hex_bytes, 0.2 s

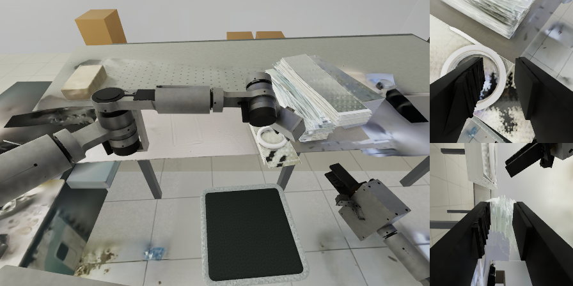R 328 476 339, -30 0 95, -1 -100 0, 26. L 213 449 477, 44 81 38, 65 0 -76, 32. Base. Head 8 46. Camera 549, -1 72 69, 100 2 0

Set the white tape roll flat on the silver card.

800800800800800800A717E97DA77B8008008008DA800800800800800
